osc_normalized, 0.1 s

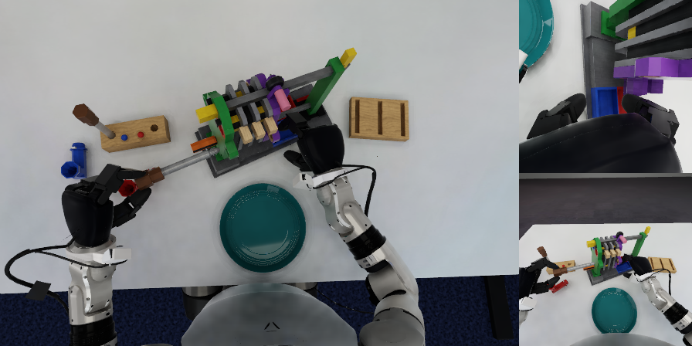R 351 -51 57, 36 58 -73, 77 25 59, 45, tips -14 53 126, -15 108 124, -48 41 56. L 253 203 161, 62 -61 -49, 61 -2 79, 25, tips 8 61 123, 10 94 130, 47 35 55. Camera 155 15 692, 20 -1 -98, -3 -100 1

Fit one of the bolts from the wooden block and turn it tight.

[0.000, 0.000, 0.000, 0.000, 0.000, 0.000, -0.07, 0.000, 0.000, 0.000, 0.000, 0.000, 0.000, 0.000, 0.000, 0.000, 0.000, 0.000, 0.000, 0.000, 0.000, 0.000, 0.94, 0.000, 0.000, 0.000, 0.000, 0.000, 0.000, 0.000, 0.000, 0.000]
